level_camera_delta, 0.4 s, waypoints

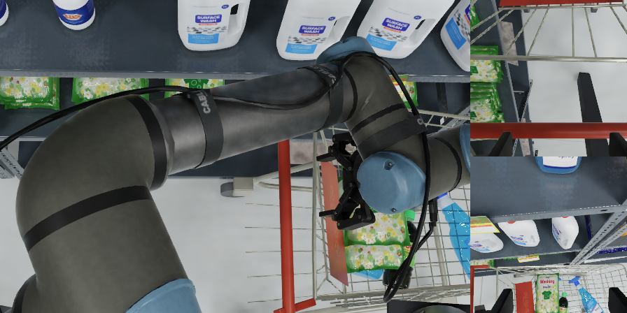R 480 600 352, 3 89 45, 100 0 -6, 88. L 226 1002 244, -46 89 4, 2 6 -100, 87. Camera 717, 8 96 28, 100 -8 0

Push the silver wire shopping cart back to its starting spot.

L492530503500500500501
